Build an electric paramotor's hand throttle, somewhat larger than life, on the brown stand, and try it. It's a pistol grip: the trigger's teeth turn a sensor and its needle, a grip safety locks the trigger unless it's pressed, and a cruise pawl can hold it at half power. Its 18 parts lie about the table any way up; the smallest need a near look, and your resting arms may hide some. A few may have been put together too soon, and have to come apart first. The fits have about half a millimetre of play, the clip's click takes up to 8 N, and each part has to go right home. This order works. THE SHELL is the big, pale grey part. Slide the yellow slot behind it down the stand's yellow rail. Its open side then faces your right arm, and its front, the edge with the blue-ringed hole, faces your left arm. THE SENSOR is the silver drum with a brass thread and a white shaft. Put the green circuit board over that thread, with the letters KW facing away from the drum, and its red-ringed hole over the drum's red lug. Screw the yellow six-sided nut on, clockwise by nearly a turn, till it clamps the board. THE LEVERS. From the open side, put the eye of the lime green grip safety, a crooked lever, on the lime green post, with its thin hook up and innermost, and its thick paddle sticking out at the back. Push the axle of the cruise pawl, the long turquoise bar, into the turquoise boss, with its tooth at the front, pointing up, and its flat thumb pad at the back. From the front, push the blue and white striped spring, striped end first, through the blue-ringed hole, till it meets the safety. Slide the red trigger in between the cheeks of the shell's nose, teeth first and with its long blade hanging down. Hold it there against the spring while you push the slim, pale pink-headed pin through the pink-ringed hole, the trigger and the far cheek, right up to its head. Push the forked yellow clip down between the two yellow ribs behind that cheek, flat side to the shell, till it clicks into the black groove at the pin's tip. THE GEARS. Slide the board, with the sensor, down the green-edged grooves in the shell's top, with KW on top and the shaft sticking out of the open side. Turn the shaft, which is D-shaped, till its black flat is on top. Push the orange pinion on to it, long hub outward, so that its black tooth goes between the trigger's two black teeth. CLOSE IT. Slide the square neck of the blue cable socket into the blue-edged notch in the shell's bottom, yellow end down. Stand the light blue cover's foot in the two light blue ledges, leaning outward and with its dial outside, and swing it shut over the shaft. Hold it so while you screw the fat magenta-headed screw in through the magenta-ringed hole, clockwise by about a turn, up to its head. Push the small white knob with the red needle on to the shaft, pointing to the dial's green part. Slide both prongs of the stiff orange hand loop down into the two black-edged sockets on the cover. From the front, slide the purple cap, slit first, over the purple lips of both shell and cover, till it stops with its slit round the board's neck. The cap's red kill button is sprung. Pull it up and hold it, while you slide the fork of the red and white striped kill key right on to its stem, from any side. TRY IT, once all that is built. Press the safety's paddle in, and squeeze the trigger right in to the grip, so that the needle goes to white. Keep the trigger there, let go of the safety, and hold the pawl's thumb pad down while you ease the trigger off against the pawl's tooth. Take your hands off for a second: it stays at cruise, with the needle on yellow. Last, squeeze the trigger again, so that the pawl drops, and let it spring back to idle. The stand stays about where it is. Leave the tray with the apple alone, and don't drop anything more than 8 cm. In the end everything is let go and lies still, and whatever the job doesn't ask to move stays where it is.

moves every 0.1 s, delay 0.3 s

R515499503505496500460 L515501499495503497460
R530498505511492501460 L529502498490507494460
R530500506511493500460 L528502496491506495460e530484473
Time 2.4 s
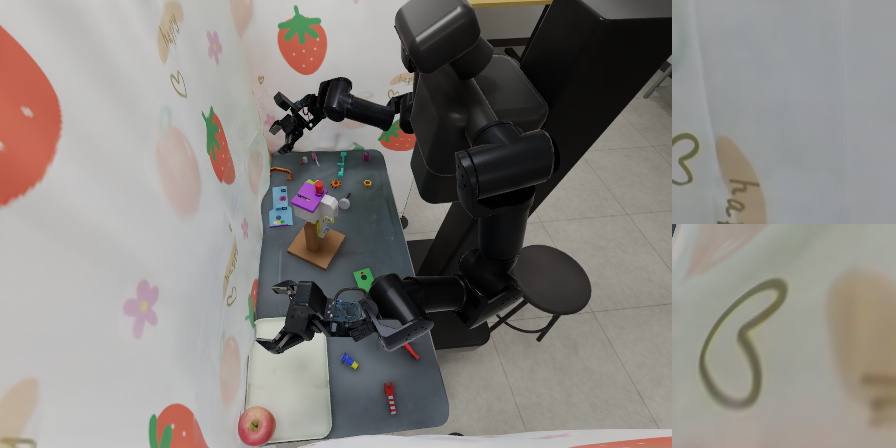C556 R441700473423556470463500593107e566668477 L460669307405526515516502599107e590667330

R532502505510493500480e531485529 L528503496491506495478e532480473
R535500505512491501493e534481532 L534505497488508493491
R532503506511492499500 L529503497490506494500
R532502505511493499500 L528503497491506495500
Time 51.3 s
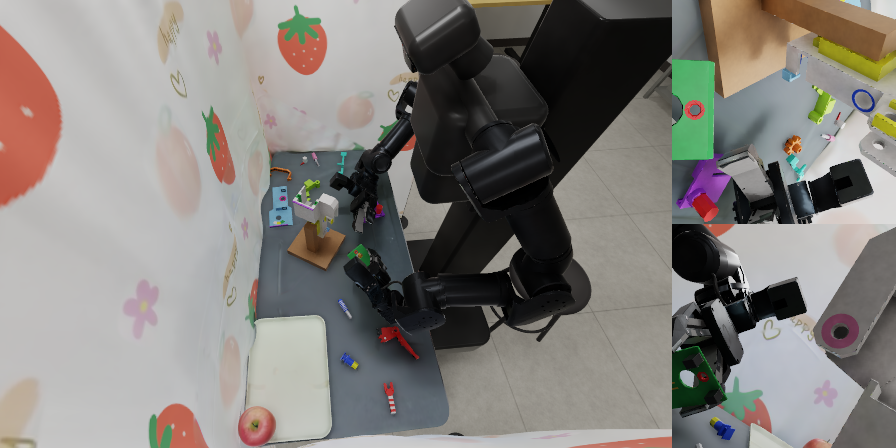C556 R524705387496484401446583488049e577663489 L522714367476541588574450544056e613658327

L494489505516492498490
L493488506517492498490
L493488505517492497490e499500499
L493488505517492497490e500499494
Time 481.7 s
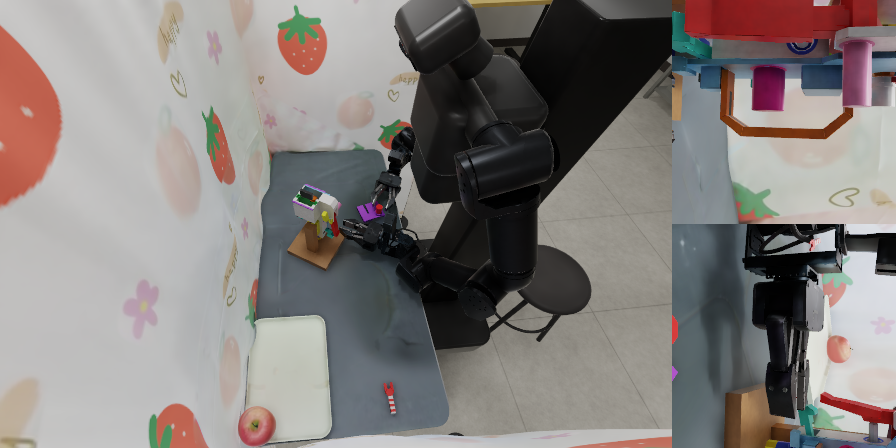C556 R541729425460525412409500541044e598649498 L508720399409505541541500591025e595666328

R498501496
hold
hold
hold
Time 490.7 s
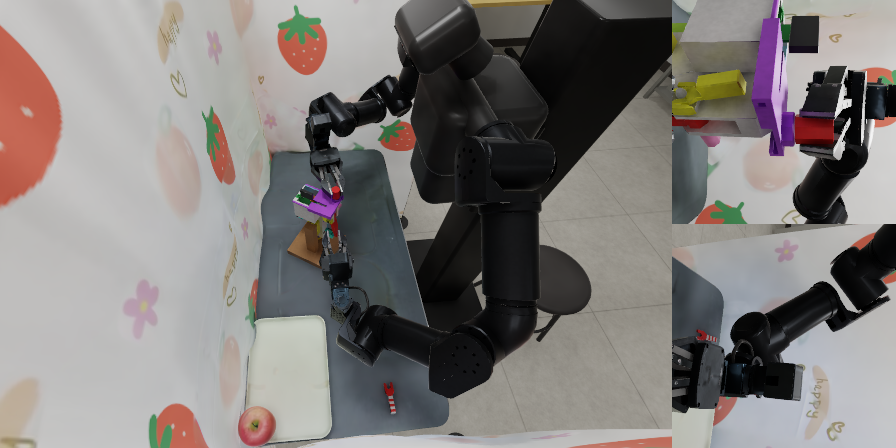C556 R503665387531523408405500469022e553662491 L501689372490505599599500510025e569642287

hold
R501501500501501501490
R500501500
R500502500501501501490
R499502500
R498501501
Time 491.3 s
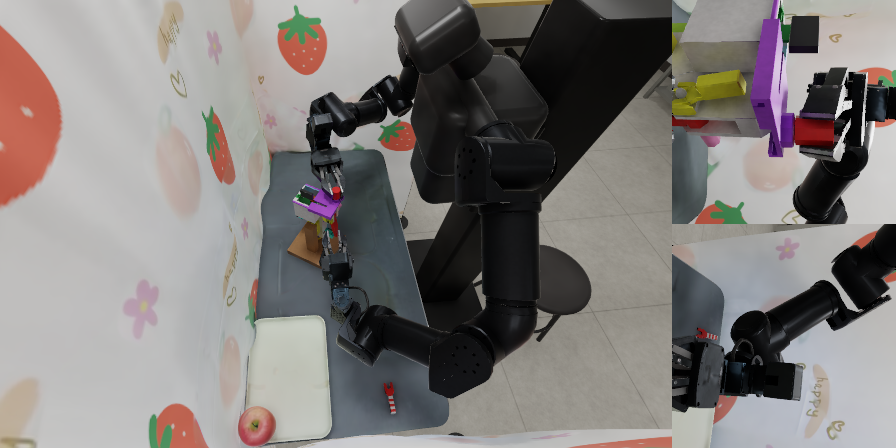C556 R503665387530523407405499469022e553662491 L501689372490505599599500510025e569642287

R498501501
R497501502
R494501503
R492501504
R491501505
R489501505
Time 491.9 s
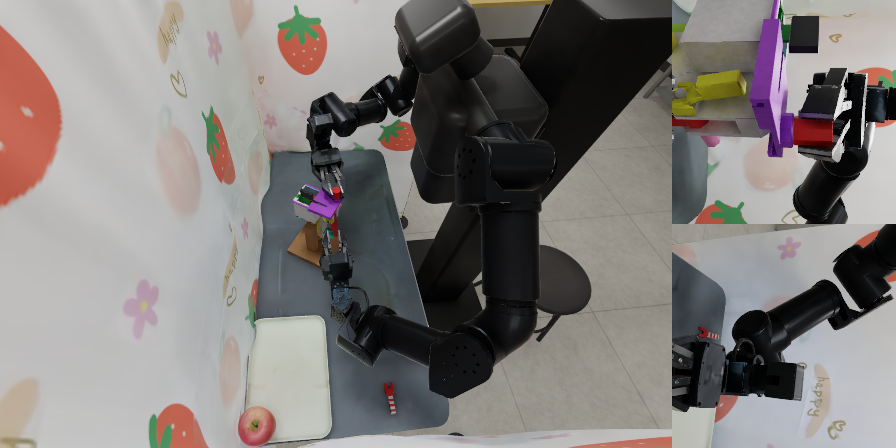C556 R503665387530523407405499469022e553662491 L501689372490505599599500510025e569642287

R500500500500500500490
R500500500
hold
hold
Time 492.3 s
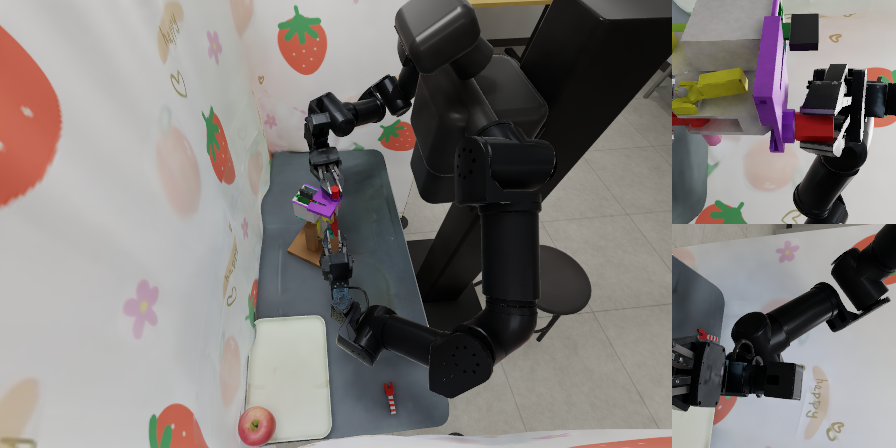C556 R502665388531523408405499468022e552662491 L501689372490505599599500510025e569642287

hold
R499500500
R499500499500501500490
R499501498501502499490
R498501498501503499490
R498500499
hold
R498501500
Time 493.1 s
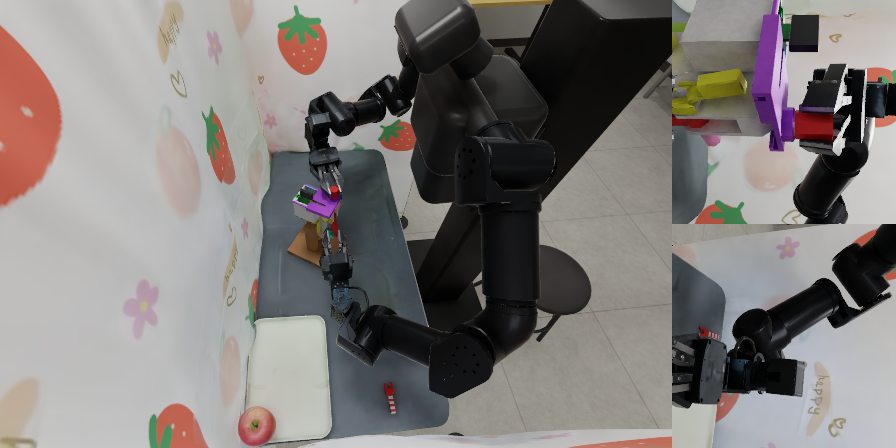C556 R502665388529523407405500470022e553662491 L501689372490505599599500510025e569642287

R497501500
R495501501
R493501503
R493501502
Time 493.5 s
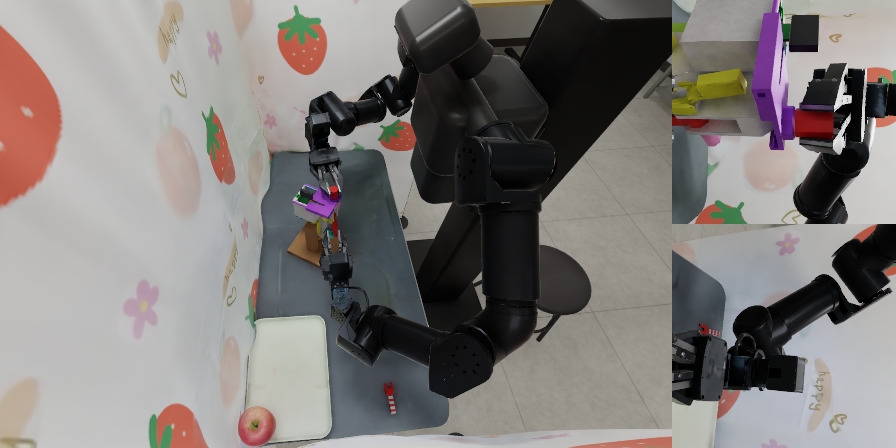C556 R501665388528523407404500471022e553662491 L501689372490505599599500510025e569642287

R493501502
R493501503
R493501502
R493501502
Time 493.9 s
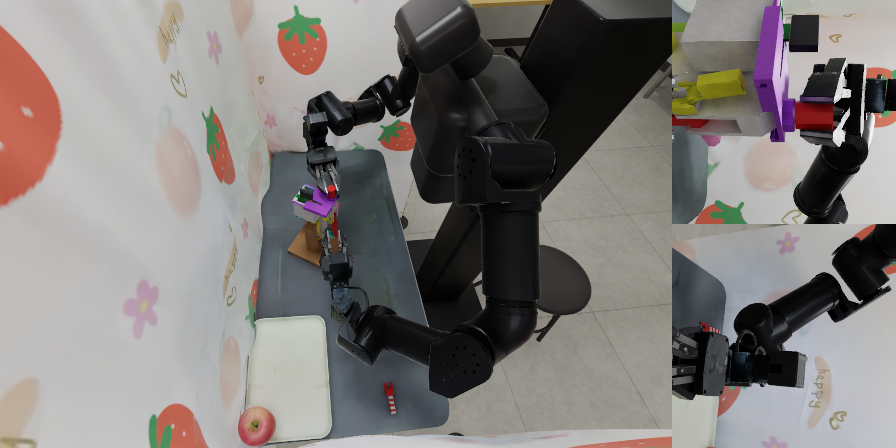C556 R500665389528523407404500471022e552662491 L501689372490505599599500510025e569642287

R493501503
R494501502
R493501502
R492501503
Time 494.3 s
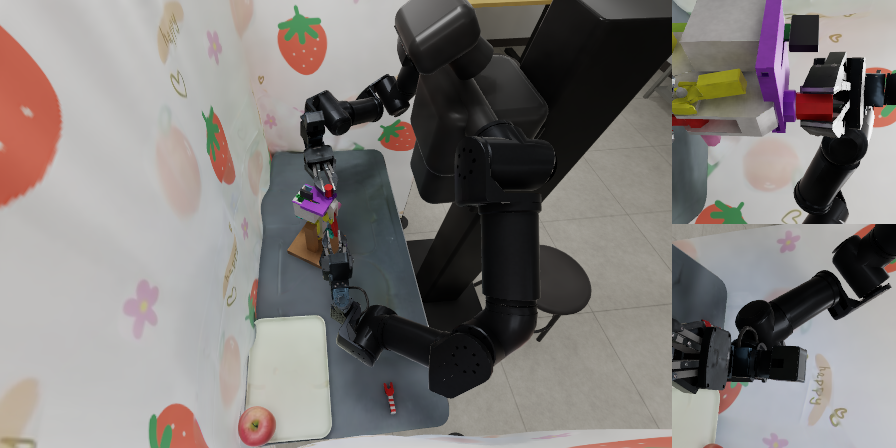C556 R497665390528523407404500471022e551662491 L501689372490505599599500510025e569642287

R493501503
R494501502
R493501503
R493501503
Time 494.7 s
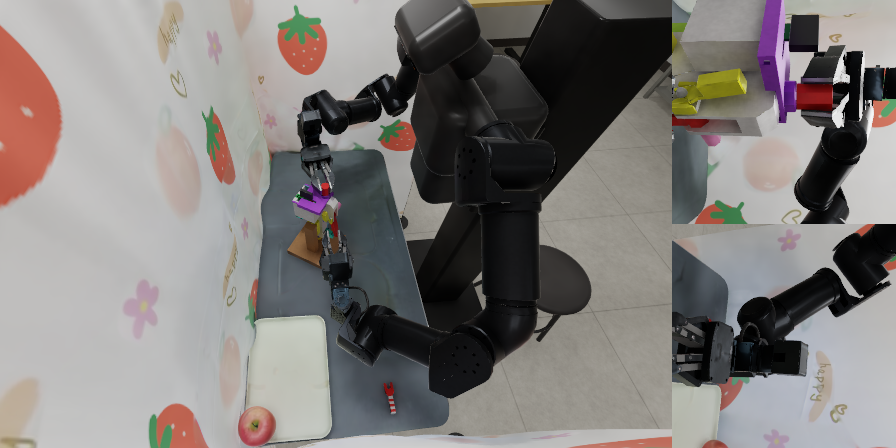C556 R495665391528523407404500471022e549662491 L501689372490505599599500510025e569642287

R493501502
R492501503
R493501503
R494501502
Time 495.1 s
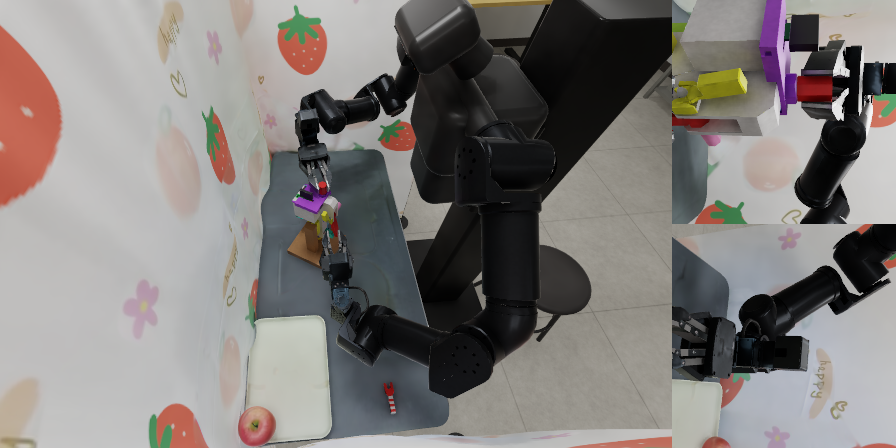C556 R494665392529523407404500471022e548662491 L501689372490505599599500510025e569642287

R495501501
R495501501
R496501501
R496501501
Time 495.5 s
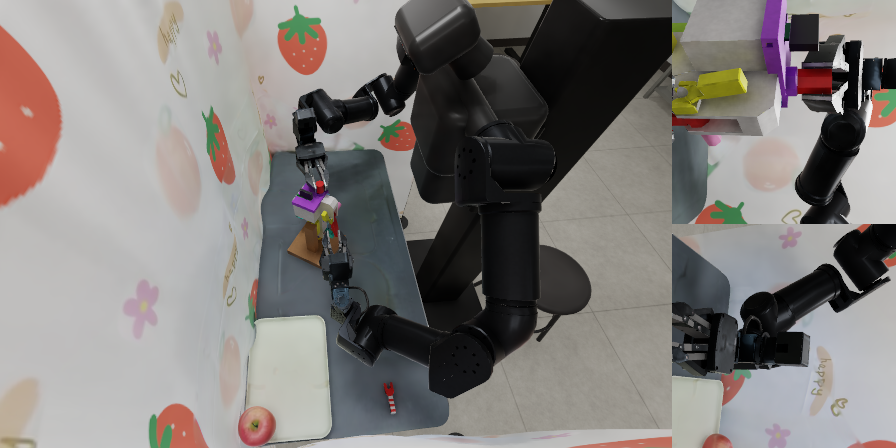C556 R492665393528523407404500471022e547661491 L501689372490505599599500510025e569642287

R496501501
R497501501
R497501501
R497501500
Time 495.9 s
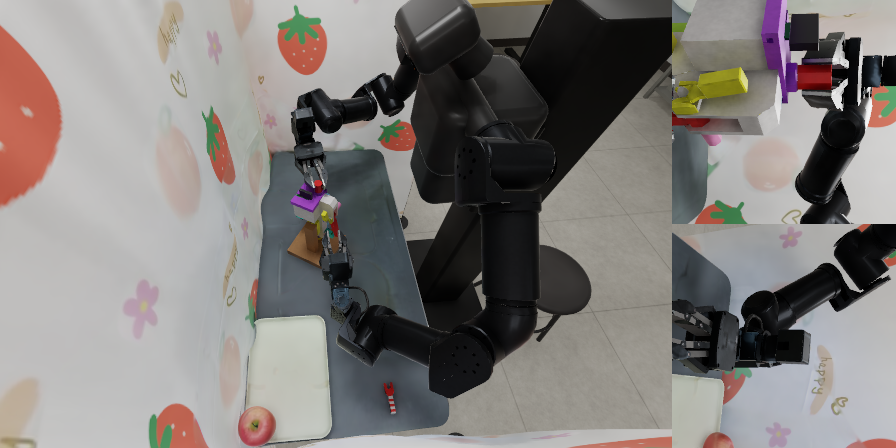C556 R491665393529523407404500471022e547661491 L501689372490505599599500510025e569642287

R497501500
R497501501
R497501501
R497501500
R497501500
R497501500 L505505486493500499509
R497501501 L510509473487500499509
R497501501 L509508474489500499506
R497501500 L510508476489500499500
R497501500 L513510472486500499500
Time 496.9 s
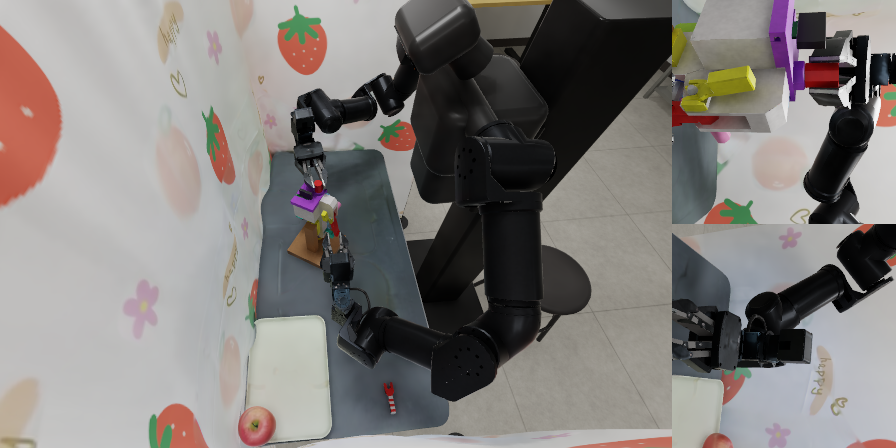C556 R491665393529523407405500470022e546661491 L502691368490511599599500510029e570639285

R497501500 L510508475488500499500
R497501501 L510508476489500498500
R497501501 L513510472487500498500
R497501500 L511508475489500499500
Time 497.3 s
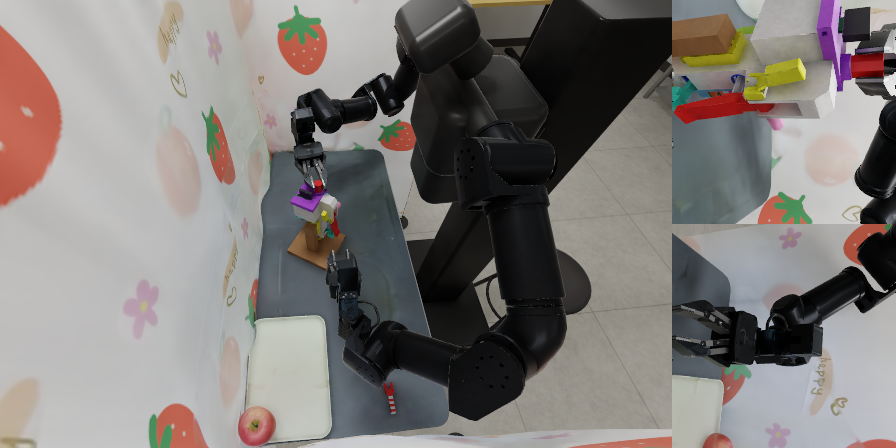C556 R491665393529523407405500470022e546661491 L506694357490529595599501510033e572628278

R497501500 L511508476489500499500
R497501500 L513511472486500498500
R497501501 L511509476488500498500
R497501501 L511508477489501498500
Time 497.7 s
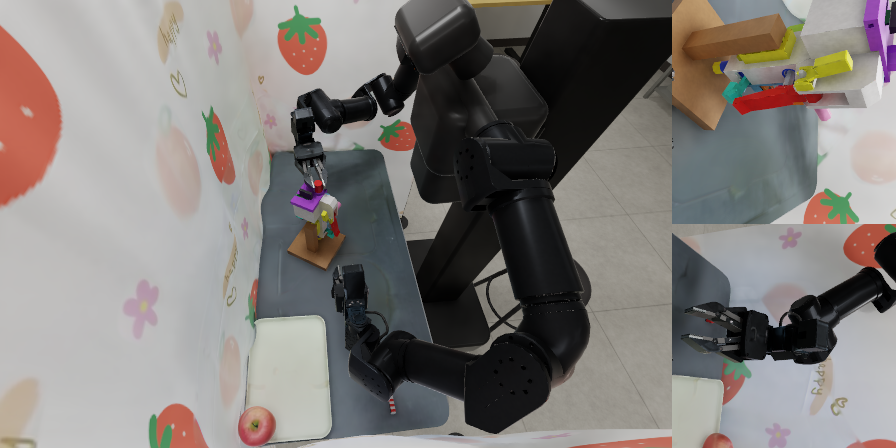C556 R491665393529523407405500470022e546661491 L510698347490544589599501511033e574619274

R497501500 L513510472486501498500
R497501500 L510508475489500499500
R497501500 L511507477489500499500
R497501501 L514511472486500498500
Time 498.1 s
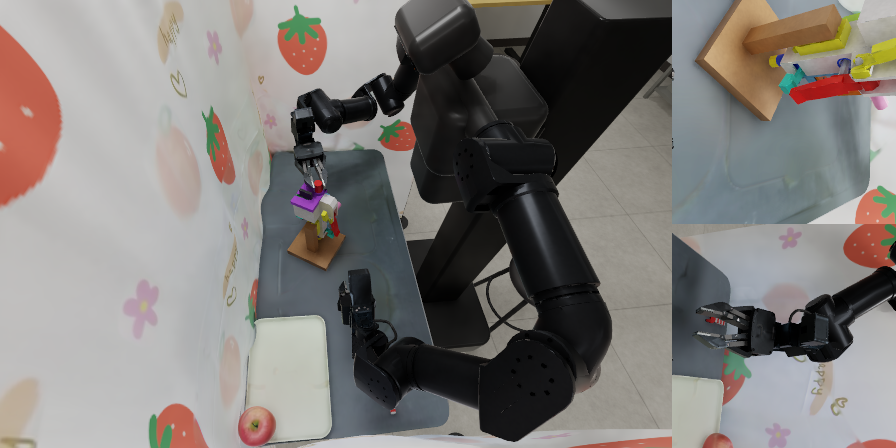C556 R491665393529523407405500470022e546661491 L515702336492561579600500510033e575610272

R497501501 L511508476489500498500
R497501500 L511508477489500498500
R497501500 L514510472486500498500
R497501500 L512507476489500499500
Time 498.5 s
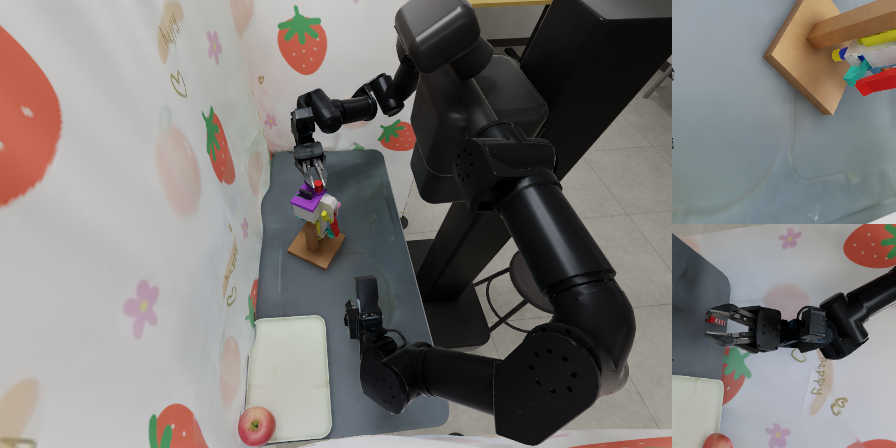C556 R491665393529523407405500470022e546661491 L519705325493574567599501510033e576602271

R497501501 L512508477489500499500
R497501501 L513511471486500498500
R497501500 L511508477490500498500
R497501500 L511507478490500498500
